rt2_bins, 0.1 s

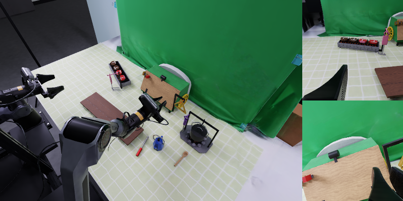R 488 -126 149, 100 4 -5, 2 -94 -35, 19. L 181 297 168, 98 1 -19, 1 -100 -3, 100. Camera 125 -444 698, 45 48 -75, 74 -68 0

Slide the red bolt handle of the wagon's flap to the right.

0 129 138 129 121 129 128 204 128 128 128 128 128 128 0
